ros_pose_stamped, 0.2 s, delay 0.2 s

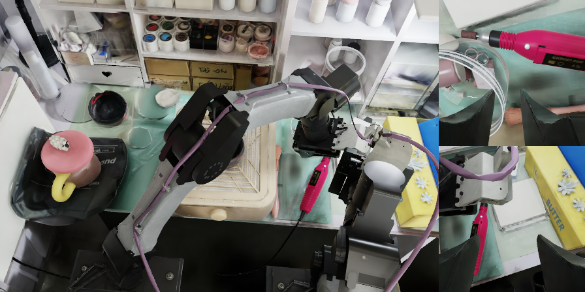R 187 -250 173, 88 -28 -38, -30 -96 1, 65. L 311 -171 52, 3 -33 -94, -96 26 -12, 29. Camera -199 -4 863, 53 4 -85, 8 -100 0
right_pose: {position: {x: 0.1866, y: -0.2504, z: 0.1730}, orientation: {x: 0.821, y: -0.122, z: 0.551, w: 0.086}}
right_gripper: {position: 0.0653}
left_pose: {position: {x: 0.3110, y: -0.1714, z: 0.0523}, orientation: {x: 0.592, y: -0.787, z: 0.143, w: 0.092}}
left_gripper: {position: 0.0292}

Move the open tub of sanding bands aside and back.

right_pose: {position: {x: 0.1866, y: -0.2504, z: 0.1730}, orientation: {x: 0.821, y: -0.123, z: 0.551, w: 0.087}}
right_gripper: {position: 0.0658}
left_pose: {position: {x: 0.3130, y: -0.1700, z: 0.0511}, orientation: {x: 0.594, y: -0.786, z: 0.143, w: 0.093}}
left_gripper: {position: 0.0296}
